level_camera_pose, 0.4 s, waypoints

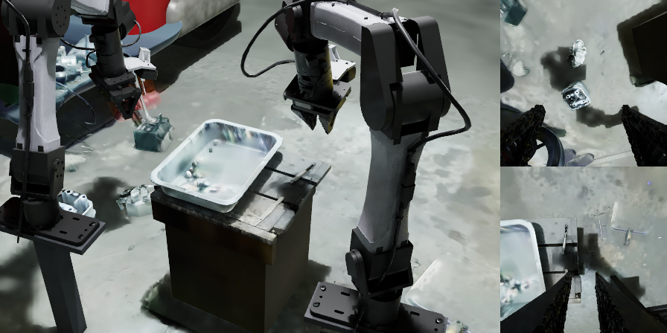R 129 590 960, 17 95 25, 84 -2 -54, 31. L -303 708 1240, 1 100 6, 57 4 -82, 94. Camera 751, 0 58 82, 100 0 0
R532647490517595525584498446031 L424677560501600506557504418094

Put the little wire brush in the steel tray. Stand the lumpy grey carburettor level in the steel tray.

R522657498521595523577499436030 L427695569492600500537503407094
